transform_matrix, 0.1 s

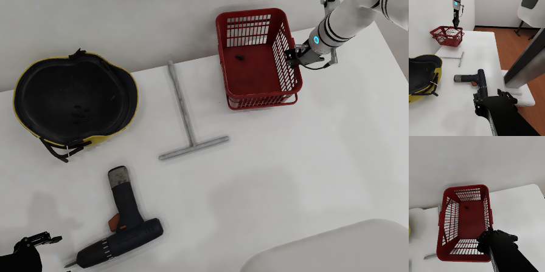R 506 -254 143, 29 7 -96, -16 -98 -12, 2. L 220 323 159, 8 -61 -79, -99 -13 0, 62. Camera 123 71 821, 36 -10 -93, -27 -96 0
right matrix: 0.945 -0.162 0.285 0.506 -0.188 -0.980 0.066 -0.254 0.269 -0.116 -0.956 0.143; gripper: 0.002
left matrix: 0.106 -0.991 0.081 0.220 -0.781 -0.134 -0.609 0.323 0.615 0.001 -0.789 0.159; gripper: 0.062

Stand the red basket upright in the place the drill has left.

right matrix: 0.942 -0.160 0.294 0.509 -0.189 -0.979 0.072 -0.251 0.276 -0.123 -0.953 0.148; gripper: 0.000
left matrix: 0.107 -0.991 0.081 0.220 -0.781 -0.135 -0.610 0.323 0.615 0.002 -0.788 0.159
